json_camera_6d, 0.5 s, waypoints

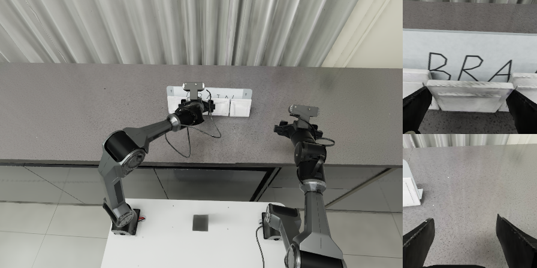R 318 -34 756, 18 -40 90, 98 13 -14, 66. L -14 -128 925, 5 -29 95, 100 4 -4, 86. Camera 785, -1 -54 -84
{"right": {"position": [0.318, -0.034, 0.756], "rotation": [0.059, -0.906, -0.419, 0.981, 0.130, -0.143], "gripper": 0.066}, "left": {"position": [-0.014, -0.128, 0.925], "rotation": [0.028, -0.955, -0.295, 0.998, 0.042, -0.042], "gripper": 0.086}}

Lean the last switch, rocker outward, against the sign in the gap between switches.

{"right": {"position": [0.318, -0.034, 0.756], "rotation": [0.059, -0.906, -0.419, 0.981, 0.130, -0.143], "gripper": 0.066}, "left": {"position": [-0.013, -0.127, 0.933], "rotation": [0.024, -0.955, -0.296, 0.998, 0.038, -0.043], "gripper": 0.045}}
